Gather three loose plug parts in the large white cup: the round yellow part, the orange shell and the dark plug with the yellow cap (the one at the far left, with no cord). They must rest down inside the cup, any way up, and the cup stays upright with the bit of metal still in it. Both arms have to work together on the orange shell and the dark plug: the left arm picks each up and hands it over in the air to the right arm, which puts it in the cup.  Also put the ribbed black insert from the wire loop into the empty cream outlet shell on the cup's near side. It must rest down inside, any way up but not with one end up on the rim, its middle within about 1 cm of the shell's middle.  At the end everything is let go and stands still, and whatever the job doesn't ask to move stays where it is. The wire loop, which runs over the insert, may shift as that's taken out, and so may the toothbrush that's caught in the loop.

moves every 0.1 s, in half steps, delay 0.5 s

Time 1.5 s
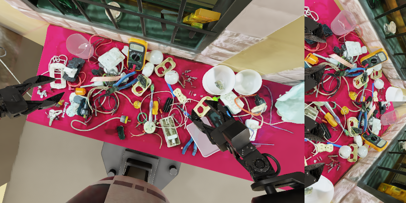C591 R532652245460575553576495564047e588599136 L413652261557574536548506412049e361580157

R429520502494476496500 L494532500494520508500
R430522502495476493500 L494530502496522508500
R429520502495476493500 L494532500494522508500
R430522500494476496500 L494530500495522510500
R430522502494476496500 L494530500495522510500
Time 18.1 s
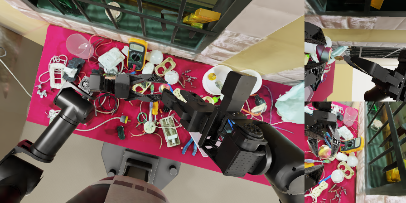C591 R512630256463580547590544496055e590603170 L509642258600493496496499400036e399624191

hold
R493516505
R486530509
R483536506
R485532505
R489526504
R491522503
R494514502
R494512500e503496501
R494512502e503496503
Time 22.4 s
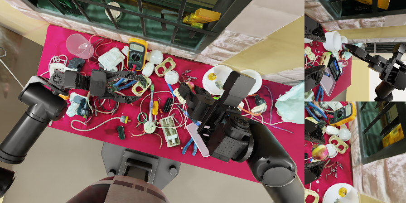C591 R533648263492585552593525473038e590603165 L483646258598517490489503401050e380613191

R564532511497518486490 L434520498504504518500
R564532513497518486490 L434518498504504518500
R564530513499518485490 L434520500504504518500
R558534513499518485490 L434520498504504518500
R556540514497520486490 L432520499504504518500
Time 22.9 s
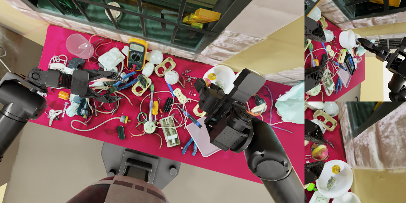C591 R548655266511585551590513459038e590603164 L469651258594531487485503401050e372606191

R542552517497512492490 L432522499502504518500
R532558518 L432520501502502518500
R525564517 L432520501504502518500
R519566517 L432520499504504518500
R514560514 L432520499502504518500
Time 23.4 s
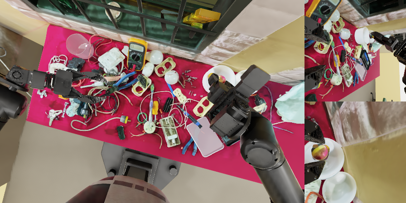C591 R565665270530583547583501444038e588606165 L451656257587547484479504402050e364598191

R513552512 L432520499502504518500
R509528507499500498514 L432520499504504518500
R504508501499500498505 L432520499504504516500
R501500502 L432518499504504516500
L432520499502504518500
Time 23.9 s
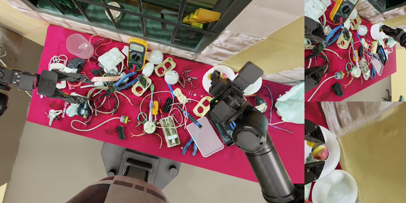C591 R570679274531583546583501444038e585608167 L436660256579559483476504403050e360592191

L432520499502504518500
L432518499504502518500
R496476495 L432518499504502518500
R491452486 L434518498504504518500
R490440484 L442514499503504514500
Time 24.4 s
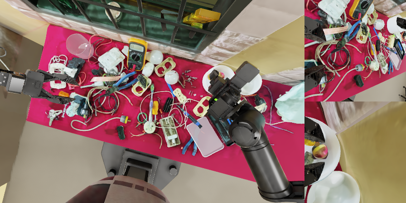C591 R571683275531583546583500444043e584609168 L419666256568571481471503404050e357587190

R491446482e505498483 L458510500501502510500
R493454486e502500487 L467510501501500508500
R492464488 L474508499500500506500
R495472491 L478506499500502506500
R497478491 L481504500
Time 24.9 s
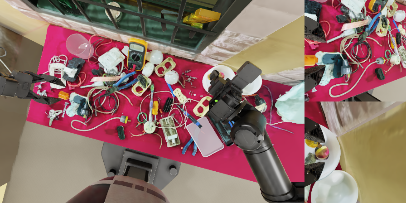C591 R569675273532583546582500443043e585608167 L403670255556581482467502406050e355583190

R497482492 L481504500501500504500
R498484494 L483504500502500506500
R500488494 L487502500
R501490496 L489502500
R501490496 L489502500501500502500
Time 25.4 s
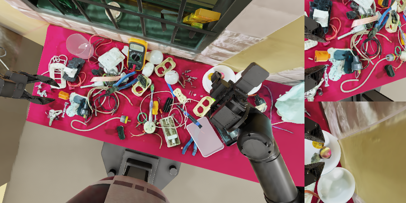C591 R567665270531583546583500444043e586607165 L396672255551584482466500406050e355582190

R500490494 L487504500
R501488496 L490502501499500504500
R501494496 L492502501
hold
hold
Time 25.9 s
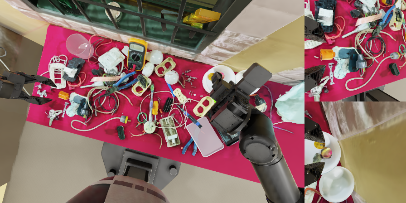C591 R566663270531583546583500444043e587607165 L393673255548586482465500406050e354581190

hold
hold
hold
hold
hold
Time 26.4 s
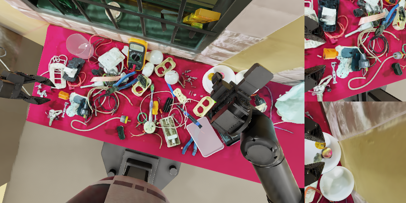C591 R566661269531583546583500444043e587606165 L392673255547586482465499406050e354581191

L506522498
L513542493
L517556488
L520562491
L518556491
L516550492
L511528496499498498460
L506508498499498498460
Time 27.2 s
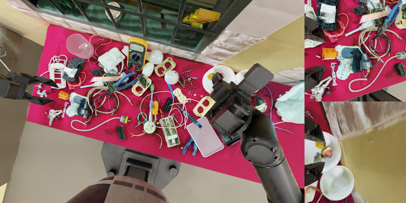C591 R566661269532583546583500444043e587606165 L394682254546587482465500406050e356583192

L503500503502498499460
L501500504502498499470
L502500499499500498470
L502502499499500498470
L503476501
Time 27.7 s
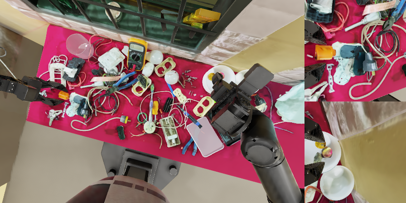C591 R566661269532583546583500444043e587606165 L397690253547587482465499406031e358588194

L502450499
Re510490503 L501432502499498492490
Re512488504 L503428501496496484490
L501428502498496482490
L501456504500498489490
